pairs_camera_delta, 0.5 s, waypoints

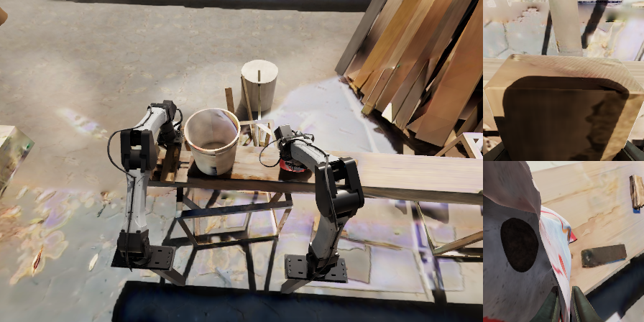R 265 4 992, 57 16 81, 79 15 -59, 10. L -320 -62 1161, -2 55 83, 100 5 -1, 56. Camera 925, 1 -54 -84

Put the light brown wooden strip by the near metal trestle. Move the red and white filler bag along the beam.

R: position x=+6 y=-2 z=+6 rotation rx=+2.2 ry=+3.6 rz=-0.8 grip=-10 | L: position x=+4 y=+33 z=+10 rotation rx=-6.3 ry=+0.7 rz=+0.0 grip=-41
